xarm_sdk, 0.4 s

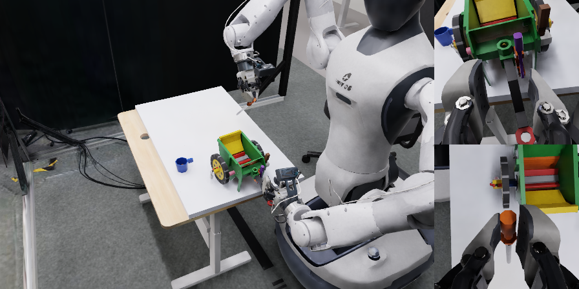R 300 -253 290, 2 59 -81, 100 5 6, 14. L 370 14 139, -4 -100 -6, -99 5 -14, 38. Camera 880 695 971, -32 -71 -63, -91 41 0
right.set_servo_cartesian([299.6, -253.5, 289.9, 175.6, -35.7, 95.4])
right.set_gripper_position(94)
left.set_servo_cartesian([370.4, 14.3, 138.7, -113.2, -81.0, -159.6])
left.set_gripper_position(253)

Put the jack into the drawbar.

right.set_servo_cartesian([306.1, -208.2, 307.9, 176.7, -41.9, 90.8])
right.set_gripper_position(0)
left.set_servo_cartesian([365.9, 23.6, 135.9, -132.5, -87.4, -133.8])
left.set_gripper_position(251)
